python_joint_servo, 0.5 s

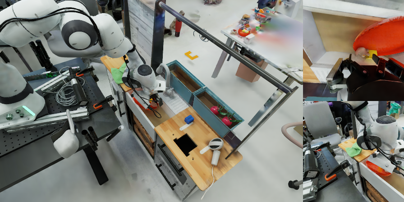R joints -10 70 2 -93 36 176 -56, 626 -123 -37, 23 5 -97, -19 98 1, 77. Camera 245 -728 927, 30 52 -80, 87 -50 1
arm.servo_j([-0.183, 1.226, 0.043, -1.624, 0.633, 3.068, -0.986])
arm.gripper.move(0.077)

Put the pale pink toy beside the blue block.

arm.servo_j([-0.158, 1.275, 0.022, -1.572, 0.626, 3.060, -0.974])
